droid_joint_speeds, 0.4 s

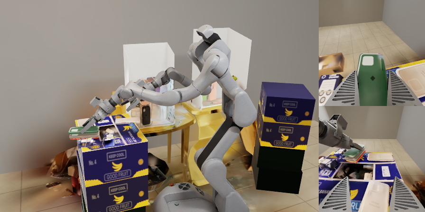R joints -81 -9 15 -153 8 -64 17, 485 -248 117, 83 17 -53, 19 -98 -1, 119. L joints 12 -12 31 -62 -36 46 40, 759 -75 60, 75 -8 -66, -11 -99 0, 83. Base. Camera 645 1653 815, -19 -92 -34, -98 21 0

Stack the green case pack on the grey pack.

[0.00, 0.00, 0.00, 0.00, 0.00, 0.00, 0.00, 0.01, 0.00, 0.00, 0.02, 0.05, 0.01, -0.06, -0.02, 0.40, 0.000, 0.000, 0.000]
